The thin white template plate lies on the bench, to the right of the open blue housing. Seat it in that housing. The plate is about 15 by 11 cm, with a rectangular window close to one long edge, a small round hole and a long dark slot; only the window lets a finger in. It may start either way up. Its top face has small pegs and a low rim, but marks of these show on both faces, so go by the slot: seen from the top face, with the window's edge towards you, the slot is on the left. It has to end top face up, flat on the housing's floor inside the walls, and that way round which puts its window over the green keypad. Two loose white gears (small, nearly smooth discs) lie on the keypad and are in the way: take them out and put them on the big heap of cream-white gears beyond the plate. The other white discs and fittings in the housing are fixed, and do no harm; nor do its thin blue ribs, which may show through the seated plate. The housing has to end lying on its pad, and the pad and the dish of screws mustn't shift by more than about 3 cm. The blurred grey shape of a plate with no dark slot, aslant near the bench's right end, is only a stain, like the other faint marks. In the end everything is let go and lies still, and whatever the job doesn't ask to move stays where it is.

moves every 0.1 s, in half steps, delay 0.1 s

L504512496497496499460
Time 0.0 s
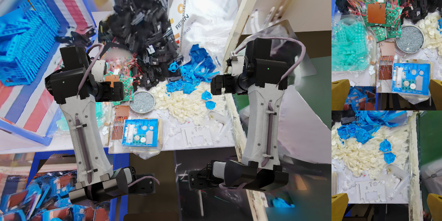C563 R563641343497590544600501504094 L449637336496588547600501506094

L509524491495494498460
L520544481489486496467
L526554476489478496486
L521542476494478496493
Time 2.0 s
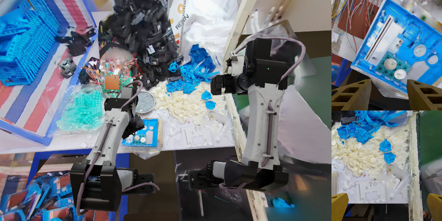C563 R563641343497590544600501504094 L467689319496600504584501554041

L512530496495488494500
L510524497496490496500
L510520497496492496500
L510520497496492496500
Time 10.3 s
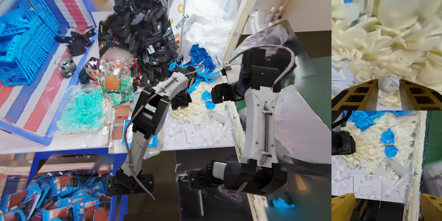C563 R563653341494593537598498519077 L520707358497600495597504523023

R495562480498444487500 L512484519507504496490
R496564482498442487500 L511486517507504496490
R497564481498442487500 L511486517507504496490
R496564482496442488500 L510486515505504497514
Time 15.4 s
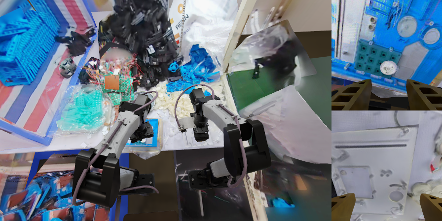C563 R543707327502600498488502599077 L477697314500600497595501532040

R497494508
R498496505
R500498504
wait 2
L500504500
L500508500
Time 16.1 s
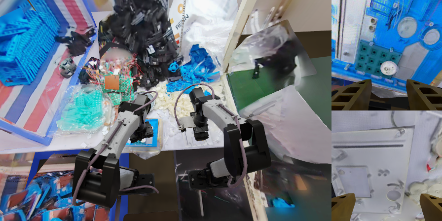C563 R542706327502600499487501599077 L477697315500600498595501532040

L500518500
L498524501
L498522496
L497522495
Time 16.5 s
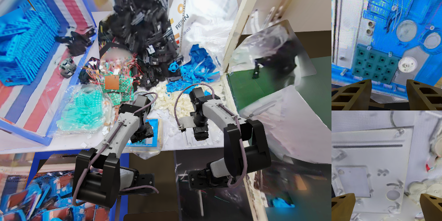C563 R542706328502600499487501599077 L477699315500600500595500532040

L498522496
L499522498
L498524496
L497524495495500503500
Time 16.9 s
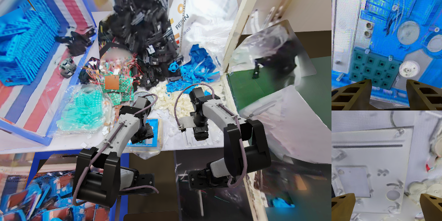C563 R542706328502600499487501599077 L477702315501600501595499532040

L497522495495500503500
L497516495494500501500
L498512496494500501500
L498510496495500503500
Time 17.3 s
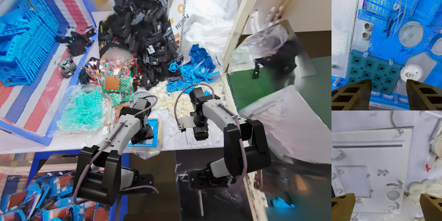C563 R542706328502600499487501599077 L477704315501600501595499532040

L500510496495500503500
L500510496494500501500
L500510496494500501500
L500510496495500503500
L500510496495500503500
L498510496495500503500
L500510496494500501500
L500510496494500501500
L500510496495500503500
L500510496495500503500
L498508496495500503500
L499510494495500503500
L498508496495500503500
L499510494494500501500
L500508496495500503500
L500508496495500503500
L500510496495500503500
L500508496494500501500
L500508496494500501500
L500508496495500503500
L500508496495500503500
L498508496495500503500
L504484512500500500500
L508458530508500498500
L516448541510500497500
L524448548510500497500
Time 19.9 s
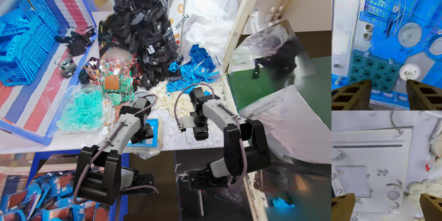C563 R542706328502600499487501599077 L477702317501600501595499532040

L530472538502500499500
L537498533
L528508520494498501500
L517512512495498503500
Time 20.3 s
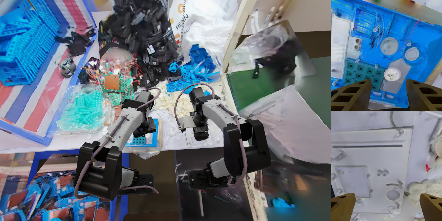C563 R542706328502600499487501599077 L480698321501600502595498531040

L511512513
L510516511498498501500
L506518504
L504522496493498504500
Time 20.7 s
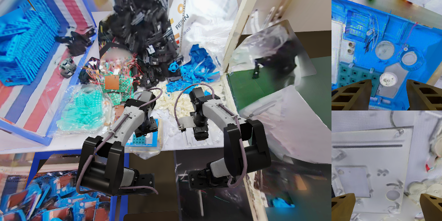C563 R542706328502600499487501599077 L481700323501600503595498531040

L504524489492498502500
L502526486490498503500
L502526486490498503500
L504522489492498502500
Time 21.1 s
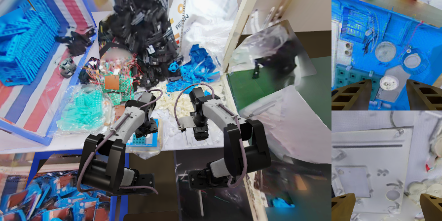C563 R542706328502600499487501599077 L481702322501600501595499531040

L503516492495498503500
L504512494495500503500
L504510494
L504510494
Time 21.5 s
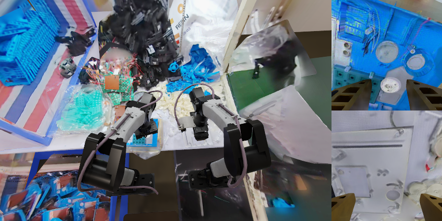C563 R542706328502600499487501599077 L481704321500600500595499532040

L504510494
L504510494
L504510496
L503508496
L501504497
hold
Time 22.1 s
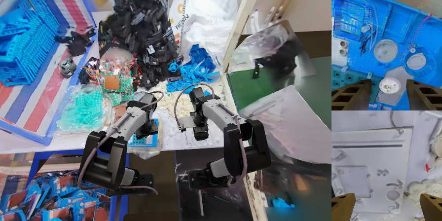C563 R542706328502600499487501599077 L482704321500600499595500531040

hold
L500502500498498501475
L500502500498498501475
L500502500498498501488
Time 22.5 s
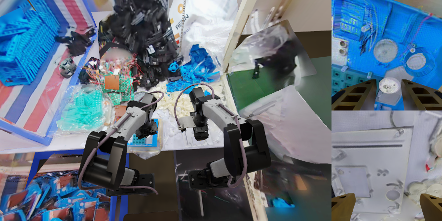C563 R542706328502600499487501599077 L482704321500600499595500531026

L500502500498498501492
L500502500498500501492
L500502500498500501492
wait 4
R499506498 L506476517506500499490
R499512498 L510450533513500496490
R500512496 L512452537513500496490
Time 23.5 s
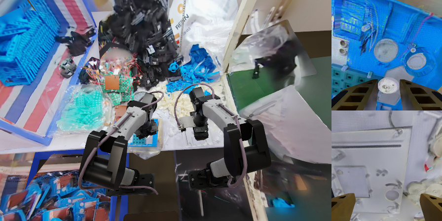C563 R542706328501600500487500599077 L482704321500600498595501532024

R503524487 L515440539513500496490
R504534485 L516432532510500497490
R506538477493500499500 L535436552510500497490
R509538469489500496500 L550448569508498498490
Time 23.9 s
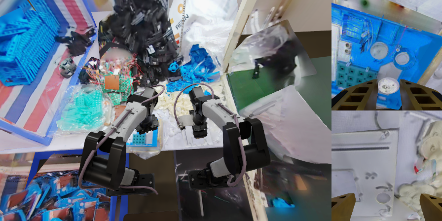C563 R541708331500600504487496599077 L484697325501600501595499531024

R507530470490498498500 L542468557
R506526472490498498500 L539482556
R506524472490498498500 L542486562502496499490
R506524472490500498500 L549488572
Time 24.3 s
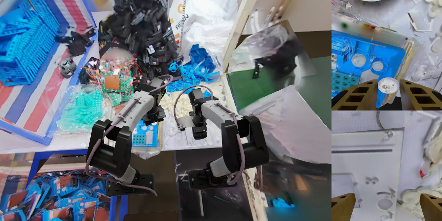C563 R542710331501600503487497599077 L491693334501600501595499531024

R506520472492500497500 L551494571
R506518472492500497500 L554496572502498499490
R506518472492500497500 L553496570
R506518472493500499500 L553502570500498500490
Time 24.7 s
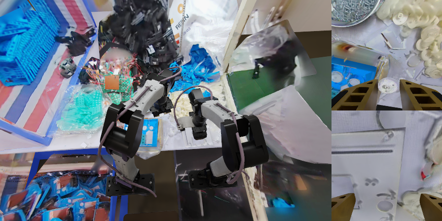C563 R542711330501600503487498599077 L499695345500600500595500531024

R506518472493500499500 L554504572
R506516472492500497500 L550506569
R505514475492500497500 L542514557502496499490
R507514474493500499500 L533516544
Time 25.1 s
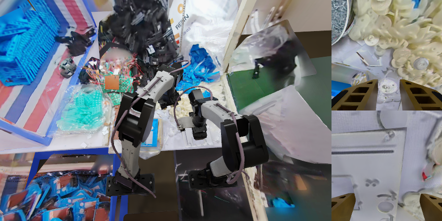C563 R542711330501600503487498599077 L508698355500600498595501531024

R505514475493500499500 L527516536
R505514475493500499500 L521512530502498499490
R505514475493500499500 L519506529
R505514475493500499500 L516502523
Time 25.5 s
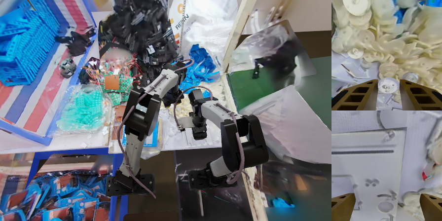C563 R542711330501600503487498599077 L511703360499600497595502532024

R505514473493500499500 L514502520
R505514473493500499500 L514502520
R504512478493500499500 L514502520
R504512478493500499500 L512504521
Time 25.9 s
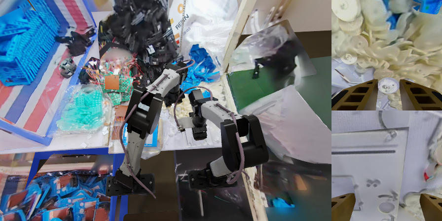C563 R542711330501600502487498599077 L512705361499600497595502532024

R504512478493500499500 L512504521
R504512478493500499500 L512498519
R504512478493500499500 L511494517
R504512478493500499500 L511490517
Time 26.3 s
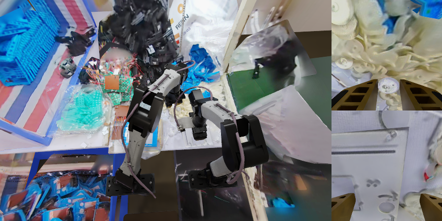C563 R542711330501600502487498599077 L513707362498600496595503532024

R504512478493500499500 L510490515
R503512479493500499500 L510490515
R503512479493500499500 L510490515
R504512478493500499500 L508490516
R504512478493500499500 L508490516
R504512478492500497500 L508490516
R503510479492500497500 L508490516
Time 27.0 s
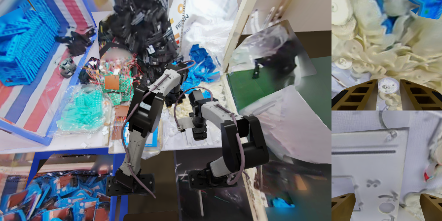C563 R542712330501600503487497599077 L513707362498600496595503532024

R504510480493500499500 L508490516
R504510482493500499500 L506492513
R504510482493500499500 L504496507
R504510480493500499500
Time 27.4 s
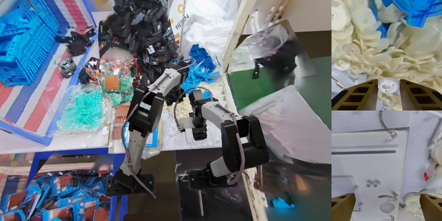C563 R542712330501600503487497599077 L514706364499600498595501532024

R504510480493500499500
R504510480493500499500
R502504486493500499500
R502498490493500499500
R502492490493500499500
R501488493493500499500
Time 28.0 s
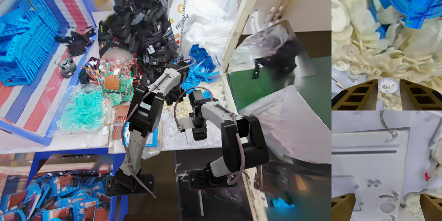C563 R542712329501600502487498599077 L514706364500600498595501532024

R500490496
R501492497
R500494496
R500494496
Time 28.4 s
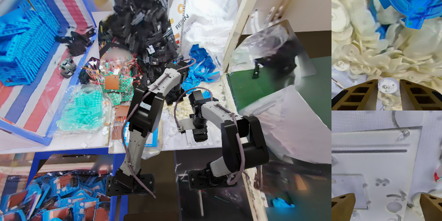C563 R542711327501600499487501599077 L514706364500600498595501532024

R500494496
R500494496
R500494496
R499494498
R500496500
hold
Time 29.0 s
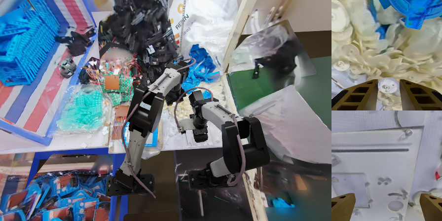C563 R542711327501600499487501599077 L514706364500600498595501532024

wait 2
R500504500
R500510500
R500516500
R499514503
R500512504
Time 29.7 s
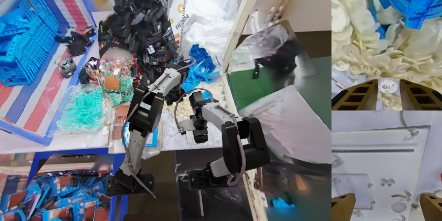C563 R543712326502600499487502599076 L514706364500600498595501532024

R500512504
R499512503
R499512503
R500512504
R499512503
R500512504
R500512504
R499502503
R496494502
R487494502
R480494505
R477494507
R477494507
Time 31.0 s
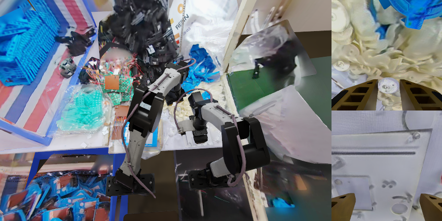C563 R542712325502600498486502599076 L514706364500600498595501532024

R480498510
R482504509
R486508512
R489512510
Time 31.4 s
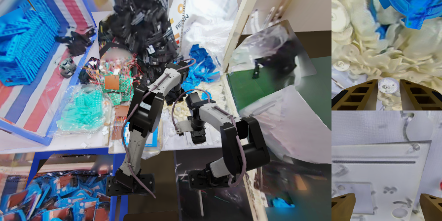C563 R540712325502600499486502599076 L514706364500600498595501532024

R493512508
R493510504
R495508503
R495508503
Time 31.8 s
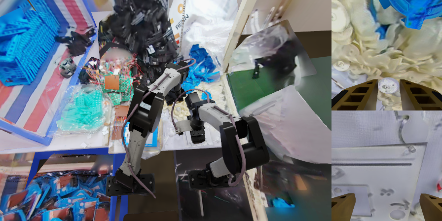C563 R539712326501600499486501599076 L514706364500600498595501532024

R495508503
R495508503
R495508503
R494506501
R496504502
R496504502
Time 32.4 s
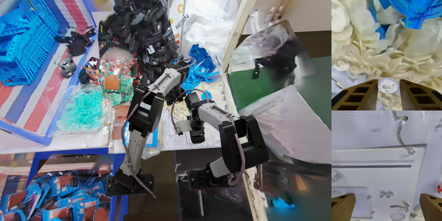C563 R539713326502600499487501599076 L514706364500600498595501532024

R496504502
R496504502
R496504502
R496504502500500500465 L500500500498500501514
R496504502500500500465 L500500500498500501507
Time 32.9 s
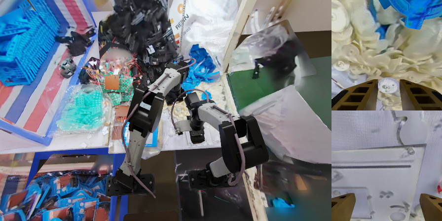C563 R539713326502600500487500599067 L514706364500600498595501532026

R500502496497500499483
R500502496497500499488 L498502496
R500502496497500499488 L498500496
R500502496497500499488 L498500496
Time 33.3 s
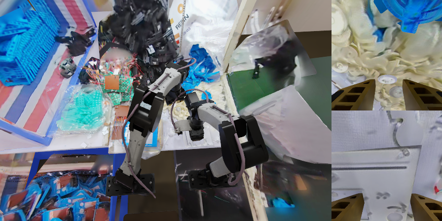C563 R539713327502600500488500599054 L514706365500600499595501532031

R500502496 L498500496
R500502496 L497502495
R500502496 L497500495
R500502496 L497500495
L497502495
L497502495
R499502498 L497500495
L497502495
L497500495
L497500495
L497500495
L497500495
L497502495
L498500496
R499502498 L498502496
L498500496
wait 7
L495488494502500499505
L490476489502500499505
L477450480504500498500
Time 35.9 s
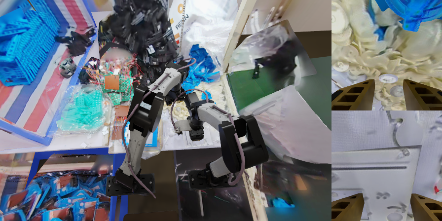C563 R539713327502600500488500599054 L514706364500600498595501532034

L466426472505500497500
R501502497 L467414474509500496500
R501502497 L452414479513500494540
L436428474511502495540
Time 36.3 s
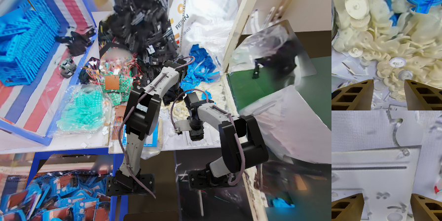C563 R539713327502600500488500599054 L511698361500600499595501533046

L429444470509502496537
L425454470509502496519
L420460470509504496509
R499502498 L414466471509504496500
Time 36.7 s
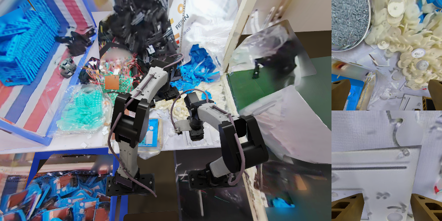C563 R539713327502600500488500599054 L500691356501600501594499534093

R496488509503498501490 L415466473511506495500
R491472522508498503490 L417468472513506494500
R487458536513498504490 L419470471513508494500
R482442536513500504490 L419470471510508493500
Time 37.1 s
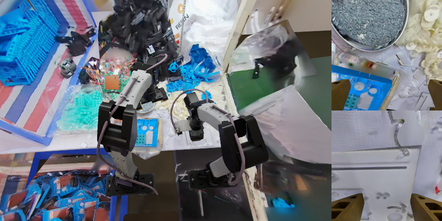C563 R539712326502600500487500599054 L485688352501600504593497536093

R477430534514500506490 L420472470510508493500
R476426528514502506490 L422474469510508493500
R464420527514504506490 L423474467510510493500
R453418521513506507490 L424474469512510492500
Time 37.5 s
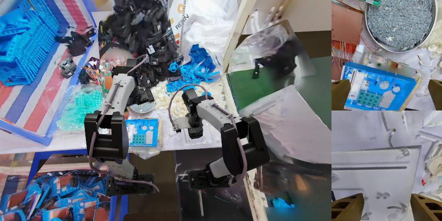C563 R536706327502600500486501599054 L471685349503600507593495537093

R445418521513506507490 L425476466510510493500
R434428520511508508490 L427476465510510493500
R423436520511510508490 L427476465511510495500
R417446517509512509490 L428478464511512495500
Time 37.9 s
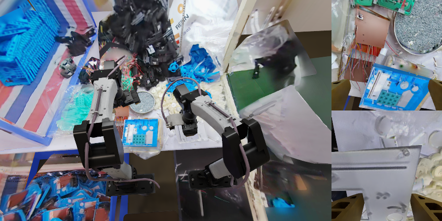C563 R528697327501600501486500599054 L456681346505599511592492537093

R413464514505514506490 L430478463510512493500
R410474512503514505490 L433478464510512493500
R408480512503514505490 L433476469511512495500
R436480512505512506490 L458476483512512496500
